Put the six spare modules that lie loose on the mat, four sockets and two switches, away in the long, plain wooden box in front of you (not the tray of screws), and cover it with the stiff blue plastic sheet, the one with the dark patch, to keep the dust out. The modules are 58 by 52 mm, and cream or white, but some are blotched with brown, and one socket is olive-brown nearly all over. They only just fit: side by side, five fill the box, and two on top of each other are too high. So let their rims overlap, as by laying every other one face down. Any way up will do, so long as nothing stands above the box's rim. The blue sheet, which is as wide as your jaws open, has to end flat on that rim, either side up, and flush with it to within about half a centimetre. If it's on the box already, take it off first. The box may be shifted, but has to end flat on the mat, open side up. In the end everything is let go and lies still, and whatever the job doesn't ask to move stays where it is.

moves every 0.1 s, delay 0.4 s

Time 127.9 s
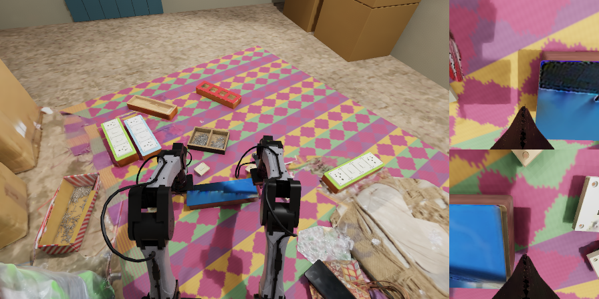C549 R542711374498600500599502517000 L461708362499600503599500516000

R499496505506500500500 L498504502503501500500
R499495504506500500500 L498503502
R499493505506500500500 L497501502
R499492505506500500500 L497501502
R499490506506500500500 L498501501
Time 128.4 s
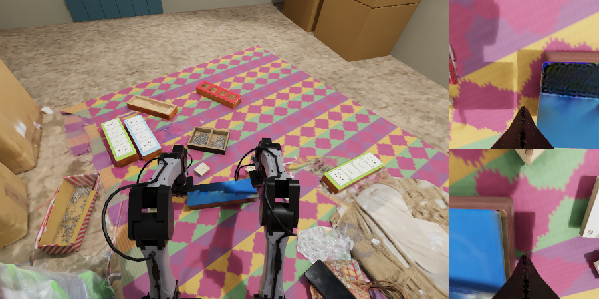C549 R542714374498600500599501517000 L461711362499600503599500516000

R499490505506500500500 L498501501
R499490505505500500500 L498500501
R499490505504500500500 L498497502
R499494504 L499496502
R499499502 L500496501
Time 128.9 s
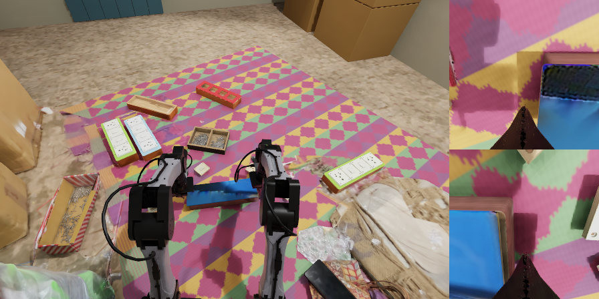C549 R542715374499600501599501517000 L461712362499600504599500516000

L500496501
L500496501
L500496501
L500497500
hold
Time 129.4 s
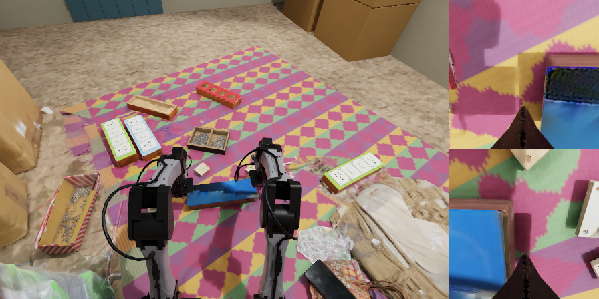C549 R542712375499600505599501517000 L460712362499600504599500515000

hold
hold
hold
R500500500500500500540 L500501500500499500540
R500500500500500500540 L500501500500499500540
R500500500500500500532 L500501499500499500533
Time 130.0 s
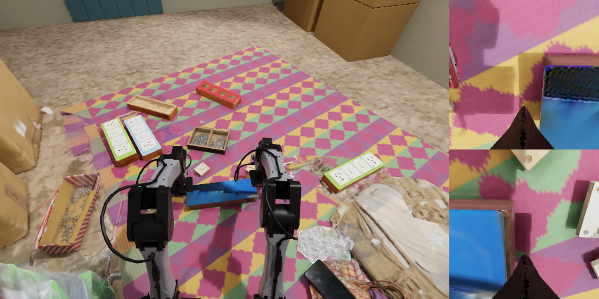C549 R542712375499600505599500517000 L460711362499600506599500515000

R492501499499500503511 L504501500500500499511
R491501498499499504506 L505500500500500498506
R488501498499499505500 L508501501
R488501498499499505500 L508501501
R489501498499499505500 L507501501
R489490496499499505500 L507489499
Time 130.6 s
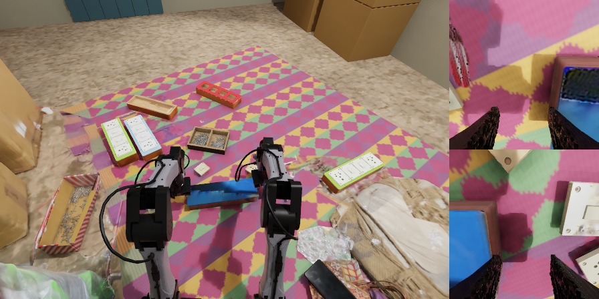C549 R545712376504600506599495516048 L457711362496600505599503517049

R489479494499499505500 L507478496
R490468491499499505500 L507467493
R492460486499499504500 L508458492
R497459473499499503500 L513457484502501497500
R501461462498499503500 L517461474501501496500
R506473451497499503500 L522474463500502496500
R511488444495499502500 L526489454497502496500
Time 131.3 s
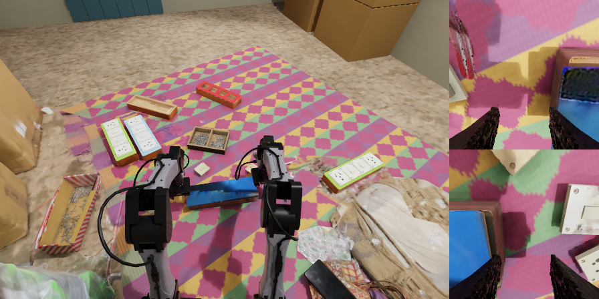C549 R544708376502600507599497516048 L457708360495600504598504517049

R510499449494499502500 L526499459496502496500
R509502455496498502500 L526502462497501495500
R509502458498498502500 L526501464499501495500
R507501465499498502500 L524499472500501494500
R505506475500498502500 L521504483502501494500
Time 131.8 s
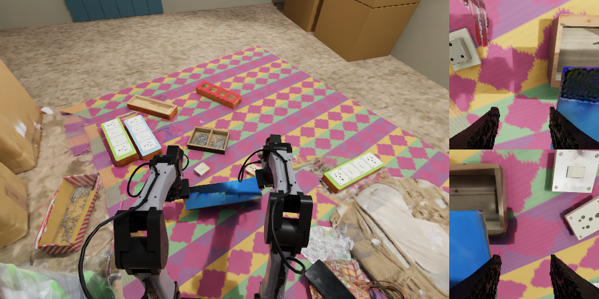C549 R547697364502600508599497515048 L459696348494600507598505517049

R501513484501497502500 L518512491502501494500
R499523485499498503500 L516521494501501494500
R499526487499498503500 L516523500502502494500
R499524490 L515522506505502494500
R499524491 L515522508506502494500
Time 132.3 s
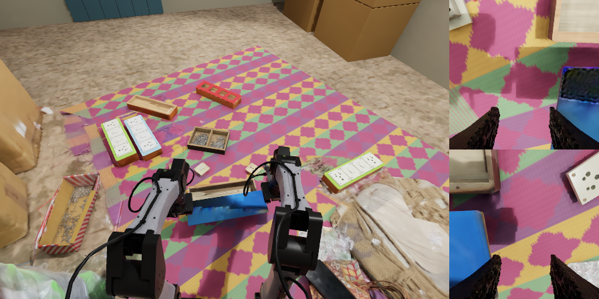C549 R551697351502600506599497515048 L463697334493600503598507518049

R499524491 L514522508506502494500
R499525490 L514522509506502494500
R499524490 L514521510506502494500
R499523490 L514519511506502494500
R499517491 L514514512506502494500
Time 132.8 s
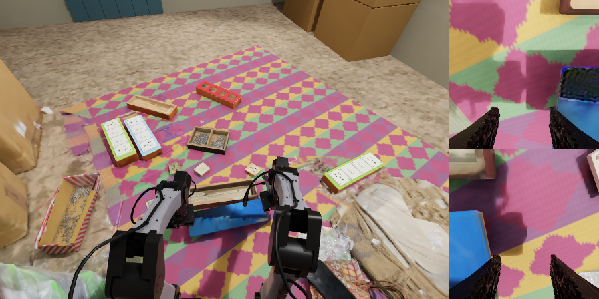C549 R551707348502600505599497516048 L463707329492600499598508518049

R498516491 L513512512505502494500
R498515490498500503500 L513511511504502494500
R498517488497500503500 L513512510504502494500
R498517486497500503500 L513513508503502494500
R498517486496500503500 L513513508503502494500
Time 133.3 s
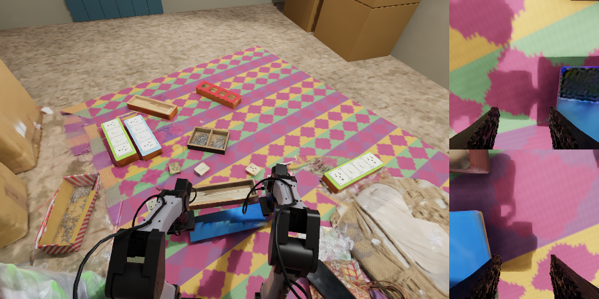C549 R551714347502600508599496517048 L464714327493600501598507518049

R498518486496500503500 L513513508502502494500
R498516486496500503500 L513511509502502494500
R498515486495500503500 L513509509502502494500
R498512486495500503500 L513507508502502494500
R498511486495500503500 L513506509502502494500
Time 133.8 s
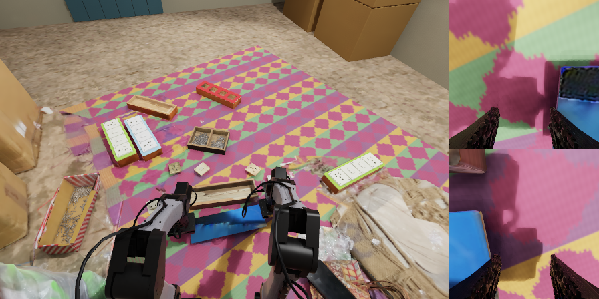C549 R551717346503600510599496517048 L464717327493600503598506518049

R498511485494500503500 L513505508502502494500
R498511485494500503500 L513505508501502494500
R498510486494500503500 L512504507501502495500
R497508489495499503500 L511503506501502495500
R496507491496499503500 L511501505501502495500
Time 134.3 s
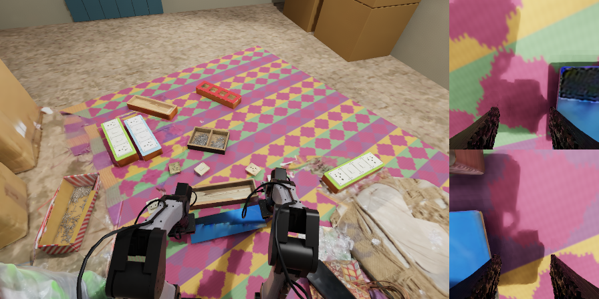C549 R551718347503599511599496516048 L464719327493600504598506518049

R496507491496499503500 L511501505501501495500
R496507491496499503500 L510500504501501495500
R495507491496499503500 L510500504501501495500
R495507491496499503500 L510500504501501495500
R495507491496499503500 L510500504501501495500
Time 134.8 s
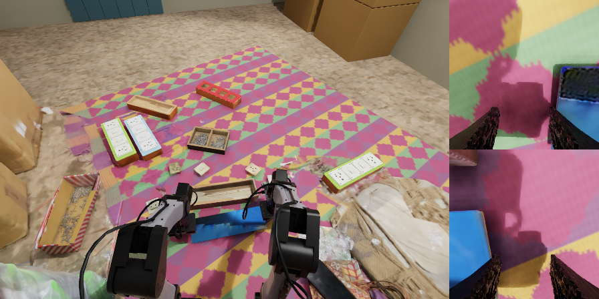C549 R552719345503600510599496516048 L464720328493600504598506518049

R495507491496499503500 L510501504501501495500
R495507491496499503500 L510500504501501495500
R495507491496499503500 L510500504501501495500
R495507491496499503500 L510500504501501495500
R495507491496499503495 L510500504501501495495
R495507491496499503495 L510500504501501495495
R496506491496499502492 L510501504501501495492
R498505493496499502494 L508500503500501496494
R498503494497499501500 L507500503500501496500
R499502495 L504500502
R499500496 L503499502
R499500496 L503499503
R505499497 L497498502
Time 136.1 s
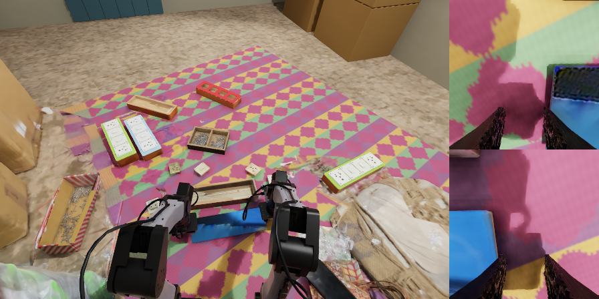C549 R551721344501600508599498516037 L466720328496600505598503517038

R511499498 L491498501
R516498499 L484497500
R520496501 L478496498
R521483503 L477484497500500503500
R522473504500501495500 L477473495500500506500
R523460507500501493500 L475459497500500508500
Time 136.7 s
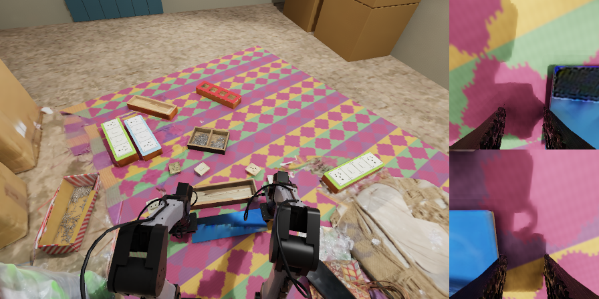C549 R551721343498600507599501517037 L466720328500600505599500517038

R524451510502501491500 L473450499500499509500
R525455512503505490500 L464456506501495510500
R527462511504510490500 L454467508501491511500
R530469510505513488500 L449479505500490513500
R534473515507516487500 L444485508500489514500
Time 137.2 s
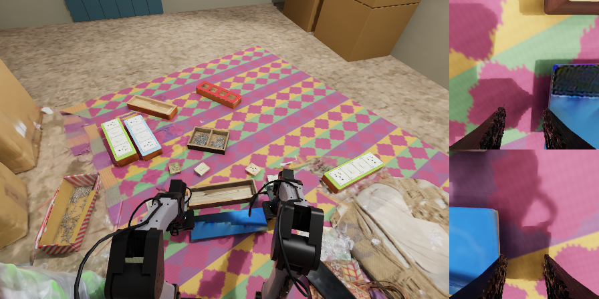C549 R551717344491600504598508518037 L466714331507599508599492515038

R538475520508519485500 L443490511501488515500
R540475525509521485500 L439492516502487515500
R539477523509518484500 L447495509500489515500
R541480522508519484500 L445494514502489515500
R542482523508520484500 L442492519503489516500
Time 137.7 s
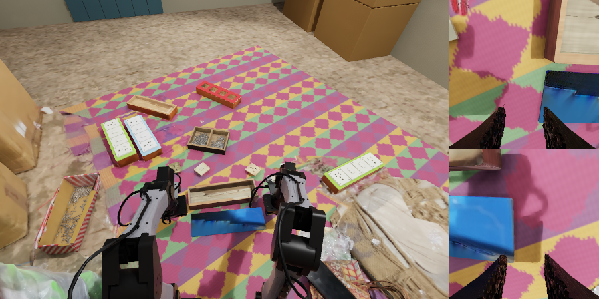C549 R550710345488599503599512511037 L459703340507598519597489521038

R545482528509522484500 L436491524504486516500
R544484525508519484500 L443492517503488515500
R546486527508521483500 L443496516503487516500
R548487530508523483500 L440500517503486516500
R548486531509523482500 L441501516503485515500
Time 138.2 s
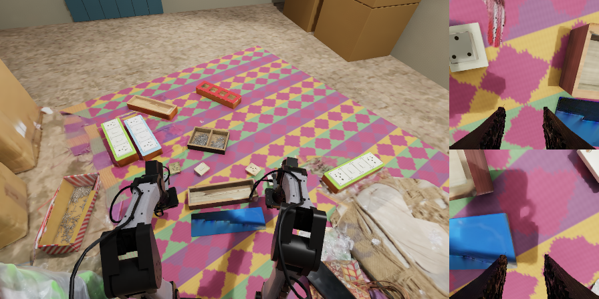C549 R551706350489599508599512496037 L449702348504597525595488530038

R551484534510526481500 L446512509501487515500
R553483536510529481500 L454522502499489514500
R557482541511532480500 L459519497498490514500
R559481543512534479500 L462516490495490513500
R559482541512535479500 L464509486495490513500
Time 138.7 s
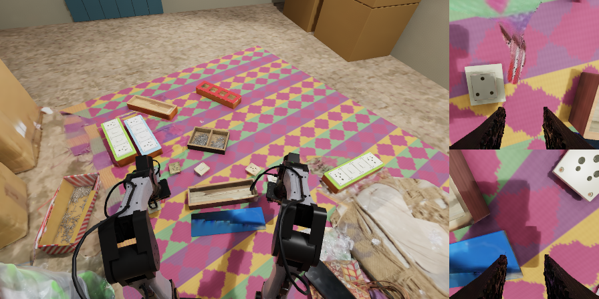C549 R553705355490599511597513478037 L440703358500594533592487536038

R560481541512535479500 L464506486494490513500
R558484538512534479500 L465507484494490513500
R556487535512534479500 L465508483493490512500
R552492528511527479500 L468507484493491512500
R550493524510520480500 L474505487494493511500
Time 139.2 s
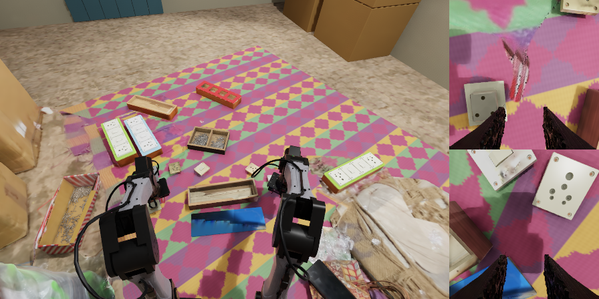C549 R558704364496599516587512452037 L438706362499593538592487536038

R548493522509514480500 L481504489494495510500
R546494520508511480500 L486504491495496509500
R545495518507510480500 L488503492496497507500
R545496517507509480500 L491502493496497505500
R545497516507509480500 L495501496498498503500
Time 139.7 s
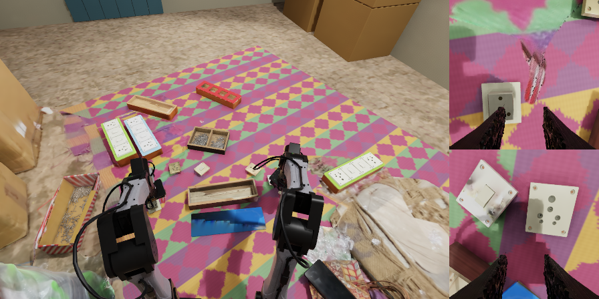C549 R562706370502598519573511433037 L433707360493593536591490541038

R544496514506509480500 L497500497
R543495512506509481500
R543493511505509481500
R542492511505509481500
R542491511505509481500
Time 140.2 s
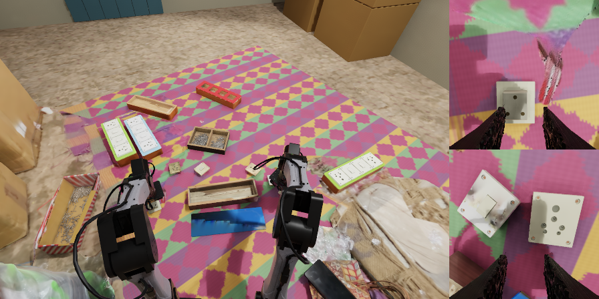C549 R562709372503598521572512432037 L430708358486594532590498544038

R542491511505509481500
R540491510505508482500
R536491508504507483500
R529492505502506485500
R522494502501504488500
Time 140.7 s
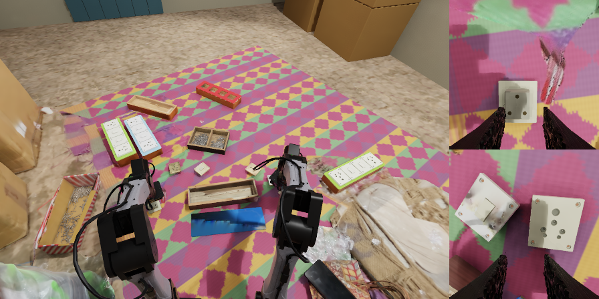C549 R563709373504598521572512432037 L429708358486594532590499544038

R516495500500503490500
R512496499499502493500
R508497498499502495500
R505498499499501497500
R502498499
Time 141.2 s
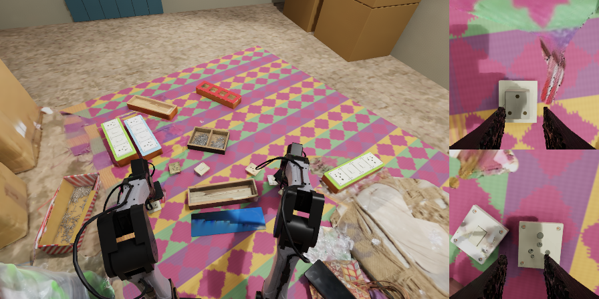C549 R570708376515596525569508428037 L429708358486594532589499545038

hold
hold
hold
hold
hold
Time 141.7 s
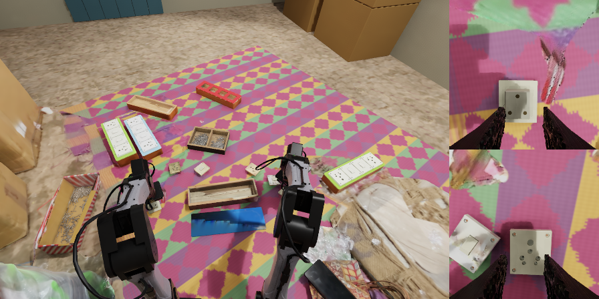C549 R573708375521595524568504427037 L429708358486594532589499545038

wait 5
R498509497497500501533
R498515496496500502533
R498517495495500502517
R498519494495500502500
R498517494495500502500
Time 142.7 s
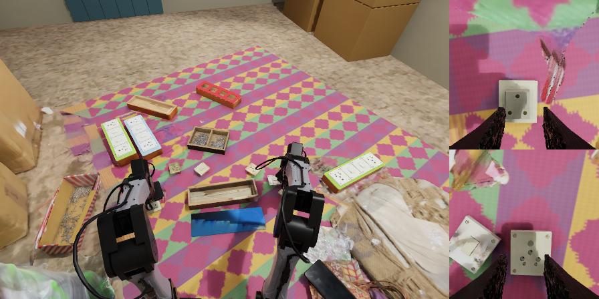C549 R573707376521595525568504427045 L429708358486594532589499545038

R498516495496500502500
R498516494495500502500
R498515495496500502500
R498514495496500502500
R498512496497500502500
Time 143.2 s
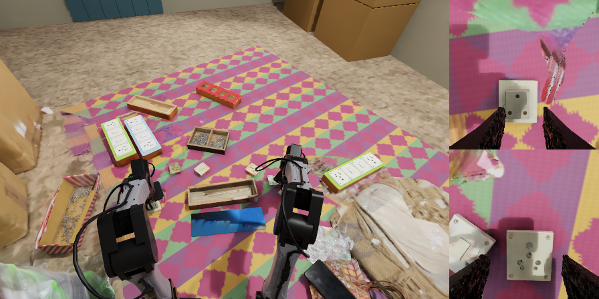C549 R573712375520596521568502427069 L429708358486594532589499545038

R498512496497500502500
R498510496497500502500
R498508497
R498506497
R499505497
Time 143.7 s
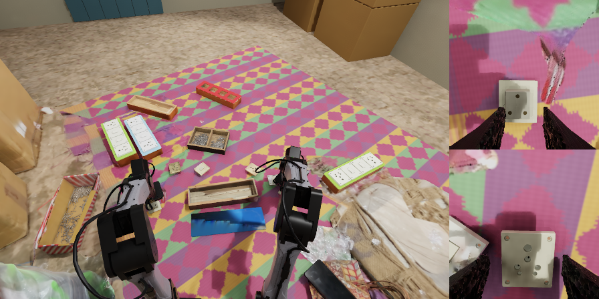C549 R573715374520596518568500427069 L429708358486594532589499545038

R498505497
R498505497
R498505497
R498504497
R499502498
hold
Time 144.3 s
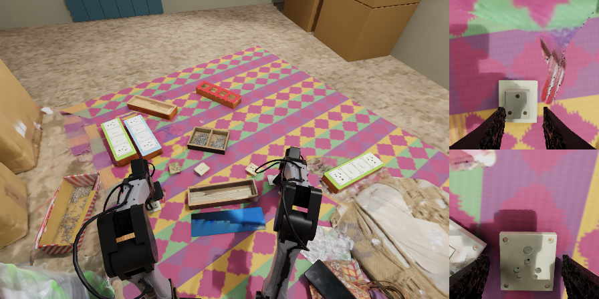C549 R573717374519597517568499427069 L429708358486594532589499545038

hold
hold
R499500500500500500495
R499500500500500500495
R499501500500500500492
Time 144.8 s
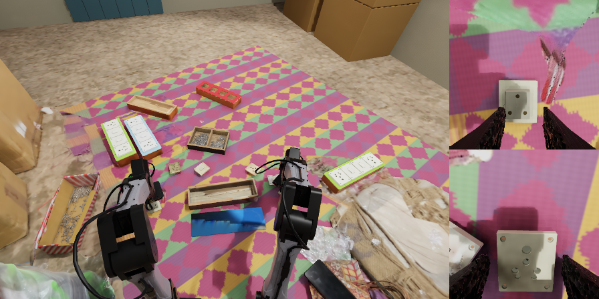C549 R573717374518597516568499427069 L429708358486594532589499545038

R499501500500500500492
R499501500500500500492
R500500500500500500492
R500500500500500500492
R500501499500500500492
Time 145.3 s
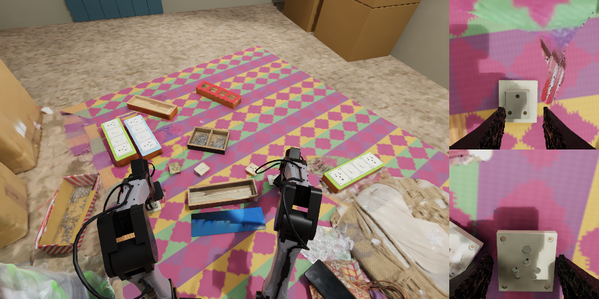C549 R573717374518597516568499427061 L429708358486594532589499545038

R500501500500500500492
R500500500500500500495
R500500500500500500495
R500486500500500500506
R500472500
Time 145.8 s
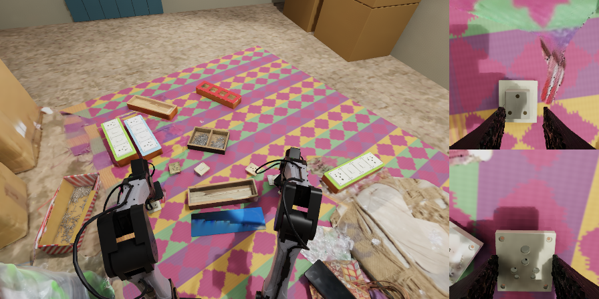C549 R573717373518597516568499427051 L429708358486594532589499545038

R499458500501493499500
R500447502504486498500
R492441501505479498500
R486434502507475497500
R474440505508472497500
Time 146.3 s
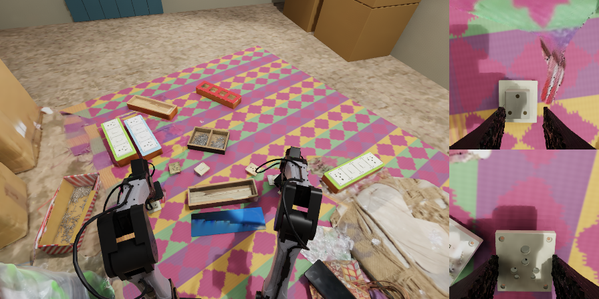C549 R572716373518597514568498427051 L429708358486594532589499545038

R463451505509471497500
R453466505508469497500
R446477504507469497500
R462484503505477498500
R465484507508478498500
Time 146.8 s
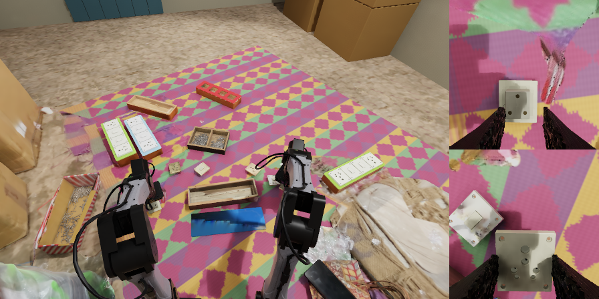C549 R569702373515597520582499443051 L429708358486594532589499545038

R464482509510477498500
R471482508510481498500
R462479511512478498500
R460478513513477498500
R468479511512481498500
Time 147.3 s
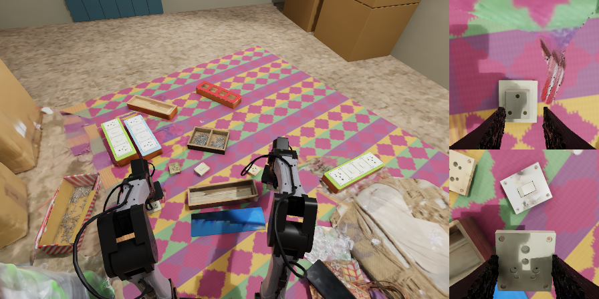C549 R554700372508597523595499469051 L429708358486594532589499545038

R467479512512481499500
R471480512512482499500
R471481511511482499500
R473481510511484499500
R478484510511487500500
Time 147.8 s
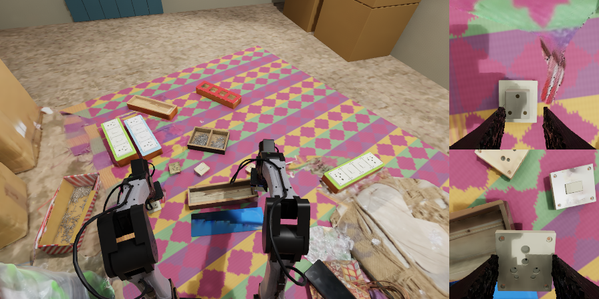C549 R541700372503596527600499492051 L429708358486594532589499545038

R483487509510490500500
R486487509510491500500
R487487510511492500500
R487488510510492500500
R487488510510493500500
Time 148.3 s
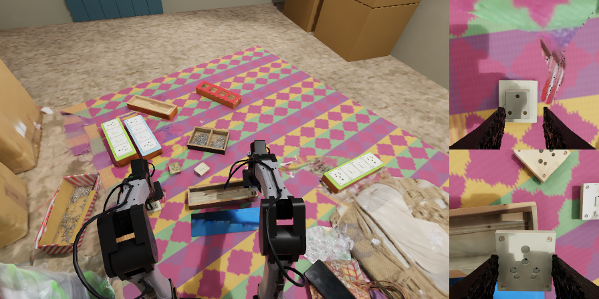C549 R533701372499596529600499507051 L429708358486594532589499545038

R487486511510493501500
R488486511510494501500
R490485510509495501500
R491484509509495501500
R491484509509495500500
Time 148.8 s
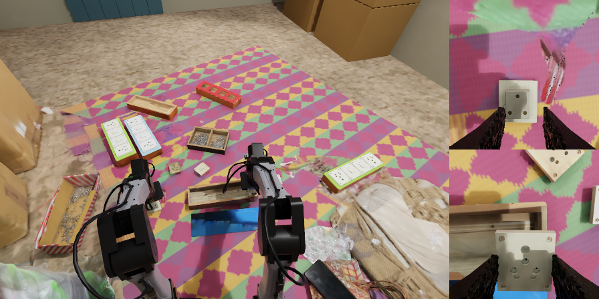C549 R531703372498595530599499511051 L429708358486594532589499545038

R492484509509496500500
R492483508509496500500
R493484508508496500500
R496486507506498501500
R499492505503499501500
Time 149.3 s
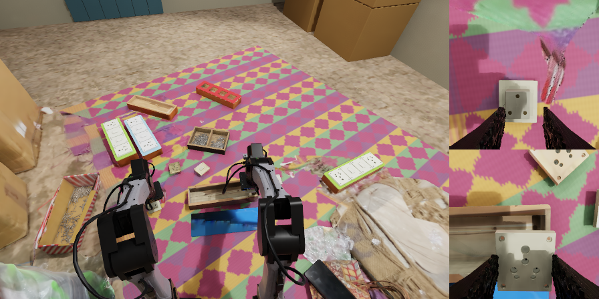C549 R530704373497595531599499513051 L429708358486594532589499545038

R500498502
hold
hold
hold
R501510500497500499500 L497508499497500500513
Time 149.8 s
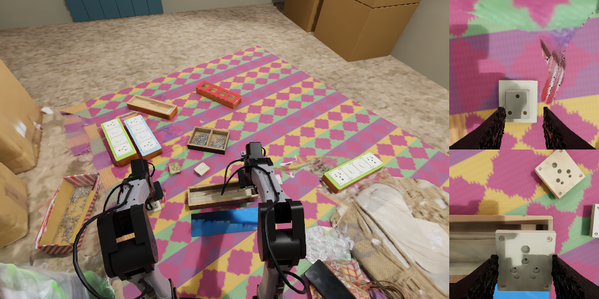C549 R528700374495592538599498516051 L429708358486594532589499545038

R501519500495500499500 L495516497494499499513
R501527499493500499500 L495521496493499498507
R501534498491500499500 L496526495491500498500
R501530499492501499500 L499523497492500498500
R501527499493501499500 L500520498493501498500
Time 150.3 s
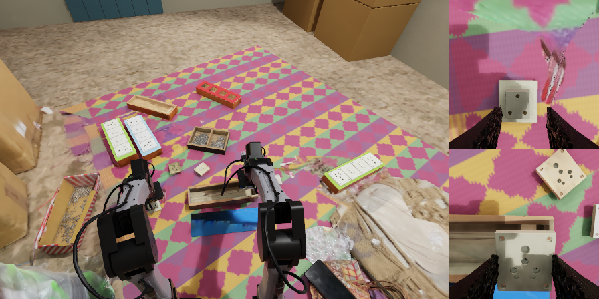C549 R528700374495592538599498517051 L429708358486594532589499545047

R501523499494500499500 L500517499494501499500
R501521500494500499500 L500516499495501499500
R501522500494501499500 L500515499495501499500
R501521500494501499500 L500515499495501499500
R501519500495501499500 L500516499495501499500
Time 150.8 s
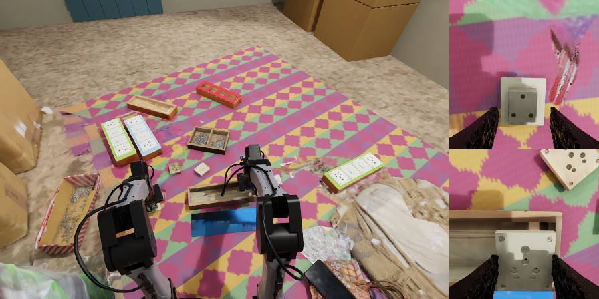C549 R528706374496595532599499517051 L428713356487596526589499546050

R501516500496501499500 L499515499495501499500
R501517500495501499500 L499513500495501499500
R501518501495501499500 L499512500496501499500
R501518501495501499500 L499511500496501499500
R501516500496501499500 L499510501496501499500
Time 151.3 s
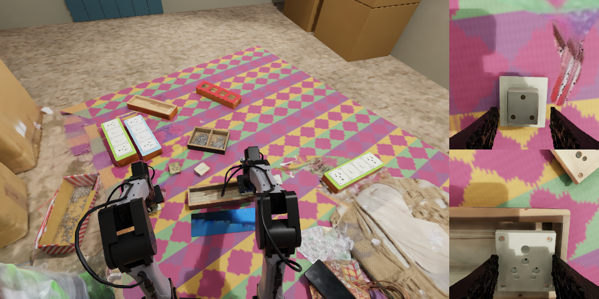C549 R528711373496596528599499517051 L428715356488596525589500546050

R501512500496501500500 L499507501497501500500
R501511500497501500500 L499502502
R501511500497501499500 L499499502
R501512499496501499500 L500499502
R501510499497500500500
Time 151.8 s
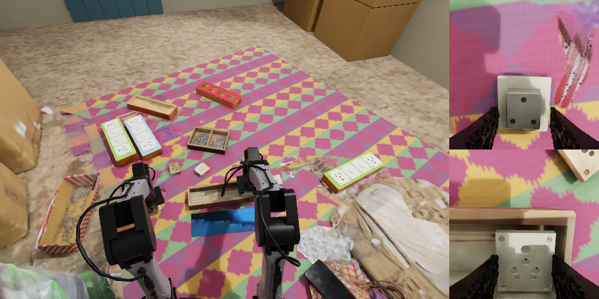C549 R528713373496596526599499517051 L428718355489597522589500546050

R501506499
R501502498
R501502498
R501502498
R501502498
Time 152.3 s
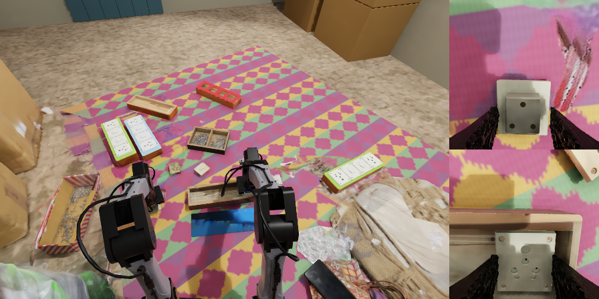C549 R528715374496597524599500517051 L428717356489597522589500545050

R501502499
R501501499
R501501498
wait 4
R500501499499500499514 L499500499500500500495
R500501499499500499506 L499500499500500500495
R502501499 L500500500500500500492
R504501499 L501500500500500500492
R503500500 L500500500500500500492
R503499500 L500500499500500500492
R502499500 L500500499500500500492
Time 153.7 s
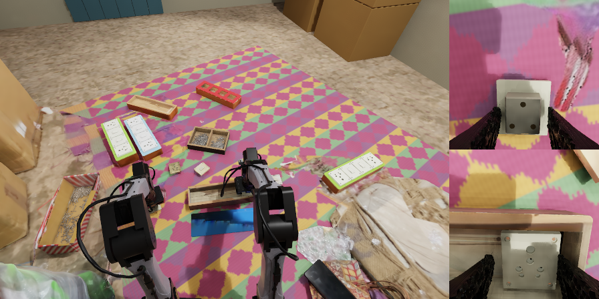C549 R527715373494597524598501518059 L428718356489597522589500545045

L500500500500500500492
L500500499500500500492
L500500500500500500495
L500500500500500500495
R501486501 L500486500500500500506
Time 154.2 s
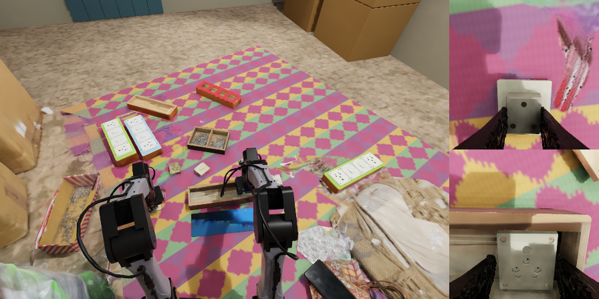C549 R527716373495597524598500518058 L428718356489597522589500545032

R501472501 L500473500
R501461503503495501500 L500457500501502500500
R501455503506490502500 L500445502504504500500
R504457508508484504500 L507440503506506500500
R505457518511480505500 L515439503507508500500
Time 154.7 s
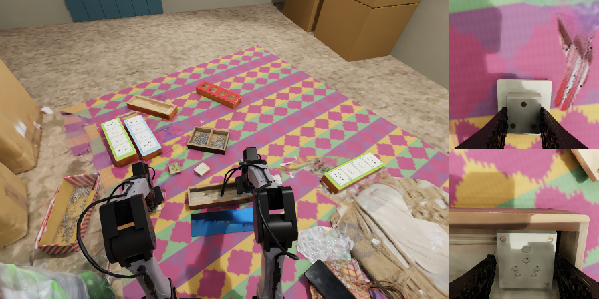C549 R527714374496597523598500518057 L428717355489597520589500545031

R501464517510483506500 L516456501505507499500
R498475518509483506500 L528469502505507499500
R495486518508482507500 L540478504505508498500
R496490522508481507500 L546479507506508498500
R498496525508481507500 L548481507507507498500
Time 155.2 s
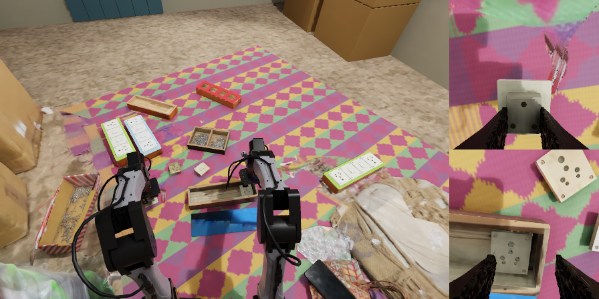C549 R532703379494596528596498528057 L428702357488597523591501542031

R498500526507480507500 L547486506507505498500
R497500526508480507500 L547490505507505498500
R496498527509480508500 L547492506507504498500
R496497526508480508500 L546491509509504498500
R496496526508480508500 L545489512510503498500
